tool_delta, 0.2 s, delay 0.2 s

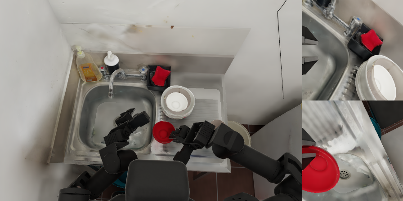R 107 1069 280, -45 87 19, -74 -48 47, 13. L -70 1071 391, 25 65 72, 57 50 -65, 21. Camera 1332, 1 92 39, 100 -1 0

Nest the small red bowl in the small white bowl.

R388541472491480523487 L500500500500500500501
